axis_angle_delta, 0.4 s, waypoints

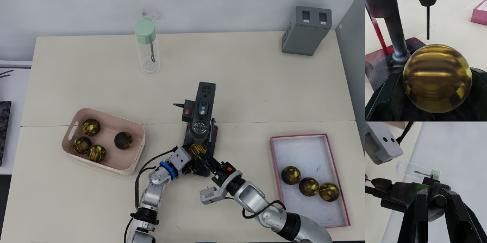R 317 3 217, 70 69 -18, -1 27 96, 16. L 384 8 43, 62 -74 -25, -77 -64 1, 57. Camera 55 58 1079, 39 0 -92, 3 -100 1

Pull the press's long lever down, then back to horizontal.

right position: -2.2 -3.6 0.1; rotation: 0.62 0.75 -0.25 2.3; gripper: 6.8
left position: -1.8 2.6 1.8; rotation: 0.49 0.06 0.87 1.5; gripper: 4.9
